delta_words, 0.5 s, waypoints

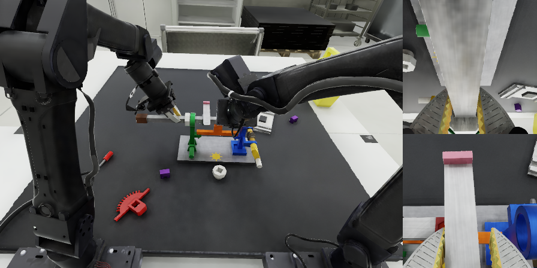R 99 367 501, -2 70 71, 100 3 0, 28. L -59 384 519, 54 84 0, 1 0 100, 16. Camera 522, 2 65 76, 100 -4 0

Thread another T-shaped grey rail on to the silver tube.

R left 11 away 11 tipleft 1 close 1 L near 1 tipaway 0 close 16
